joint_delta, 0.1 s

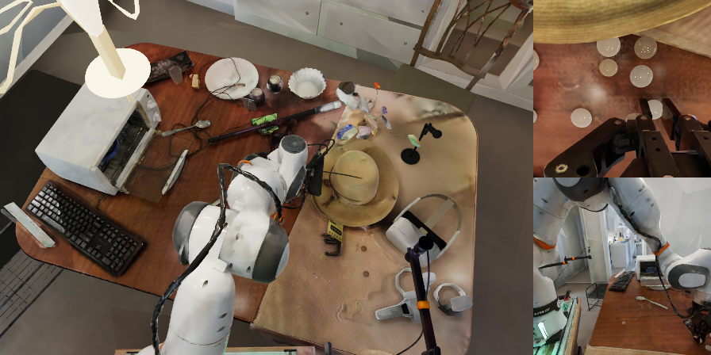R joints -21 39 -1 -107 1 147 -103, 584 -239 17, 0 -1 -100, -98 17 0, 18. Camera 39 -172 1251, 45 1 -89, -1 -100 -1

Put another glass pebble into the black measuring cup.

R501482500496500486501483
